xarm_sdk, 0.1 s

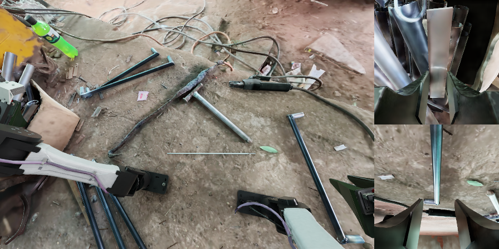R 117 -380 118, 19 8 -98, -34 94 1, 46. L 133 717 147, 24 22 -94, -17 -95 -27, 25. Camera 94 6 551, 28 16 -95, 17 -98 -11
right.set_servo_cartesian([116.8, -380.5, 118.2, 179.3, 11.6, -160.3])
right.set_gripper_position(452)
left.set_servo_cartesian([133.1, 716.9, 146.6, -164.3, -11.1, -13.4])
left.set_gripper_position(243)

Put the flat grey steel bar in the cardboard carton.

right.set_servo_cartesian([116.8, -380.4, 118.2, 179.3, 11.6, -160.3])
right.set_gripper_position(445)
left.set_servo_cartesian([136.3, 715.4, 149.0, -164.7, -12.3, -14.4])
left.set_gripper_position(3)
